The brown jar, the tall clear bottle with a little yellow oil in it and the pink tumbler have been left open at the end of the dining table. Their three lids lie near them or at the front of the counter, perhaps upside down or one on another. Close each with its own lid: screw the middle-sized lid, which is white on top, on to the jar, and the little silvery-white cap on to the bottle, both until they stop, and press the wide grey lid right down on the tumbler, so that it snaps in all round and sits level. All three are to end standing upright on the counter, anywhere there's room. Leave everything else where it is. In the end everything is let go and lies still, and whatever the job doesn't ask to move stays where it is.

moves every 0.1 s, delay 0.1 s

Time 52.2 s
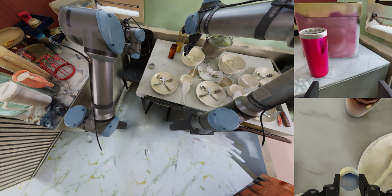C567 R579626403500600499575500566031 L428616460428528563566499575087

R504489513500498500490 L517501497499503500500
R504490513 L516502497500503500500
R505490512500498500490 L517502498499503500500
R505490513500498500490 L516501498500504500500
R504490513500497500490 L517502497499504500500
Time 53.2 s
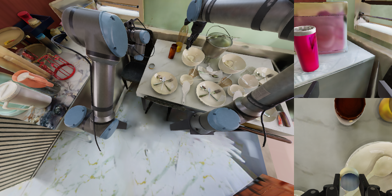C567 R582617413500600500571501570031 L442616458434529569572500569087

R504490512 L516501497500504500500
R504490513500498500490 L517501497499503500500
R505490513500498500490 L516501497500503500500
R505491513 L516501497499503500500
R505490513500498500490 L516501498500504500500
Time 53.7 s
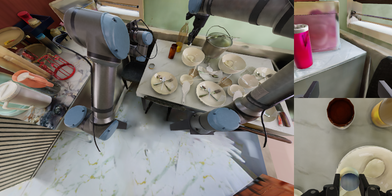C567 R584612419499600500569501572031 L449615456438529573576499565087

R503494509 L511503499
R504494509 L511502498500503500500
R504493509500499499490 L512503498499503500500
R505490513500498499490 L517504497499504500500
R505490513500497500490 L517503497499504501500
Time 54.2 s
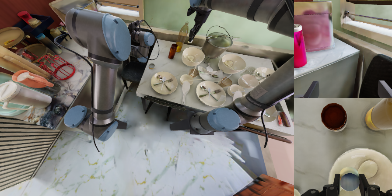C567 R586609423500600500567500574031 L456616456442530576579499561087

R505491513 L517502497499504501500
R505491513500498500490 L516503498499504500500
R505491513 L516503498499504500500
R505490513500498500490 L516503498499504500500
R504494508 L511502498
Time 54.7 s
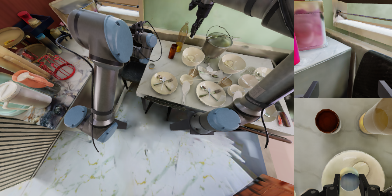C567 R588604429500600500565500576031 L463616454446530579583500556087

R503494508 L511502498500502500500
R504493510500498500490 L513502498500503500500
R505490513 L517502498500504500500
R505491513500497500490 L517504498499504500500
R505491513 L517503498499504500500
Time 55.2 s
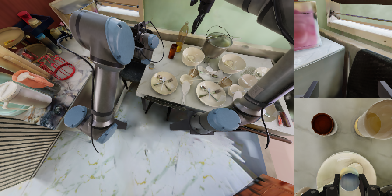C567 R589600434500600500563500578031 L469615453450530581585500552087

R505491513500498500490 L517503498499504500500
R505490513500498500490 L517503498499504500500
R505491513500497500490 L517503498499504500500
R504494509 L511504498499503501500
R504495508 L511504499499503501500
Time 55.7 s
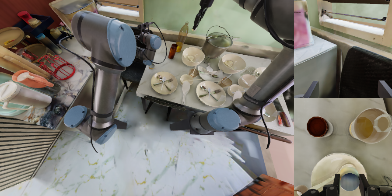C567 R591596439499600500560501580031 L477615452455531584588500547087

R504494509500498499490 L512503498499504500500
R505491512 L517503498499505500500
R505491512500497500490 L517503498499505500500
R505491512 L517502498500504500500
R504492512500497500490 L516504498500504500500
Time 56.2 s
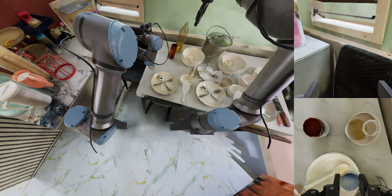C567 R593592444500600500557500582031 L483615452461531586591500541087

R504492512 L517504498500504500500
R505492512500497500490 L517503498499505501500
R504495508 L511503499499503500500
R502497506 L511503499499503500500
R501498504 L513503498499503500500
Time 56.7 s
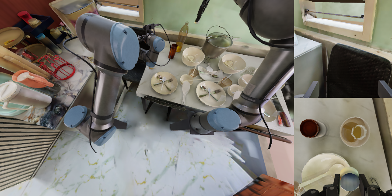C567 R594589448500600500555500584031 L489616451466532588593500536087

R502497505500499500490 L517502498499505501500
R503497504 L517503498499505501500
R503497505 L517503499500505500500
R502497505500499500490 L517504498499504500500
R502497505 L517504498499504500500
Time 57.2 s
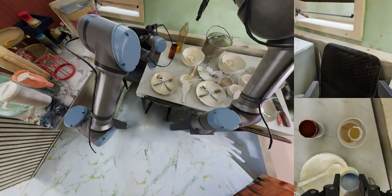C567 R595588450500600500554500584031 L497615450472532591596500529087

R502497505500498500490 L517504498499504500500
R502498504 L511503499500503500500
R502500502 L511504499500504500500
L513504499499504501500
L517504499499505501500
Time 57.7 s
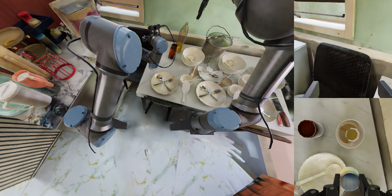C567 R595587451500600500552500585031 L503616449478532592597500524087

L517504499499504501500
L517504499499505500500
L517503499499505500500
L517504499499505500500
L517503499499504500500
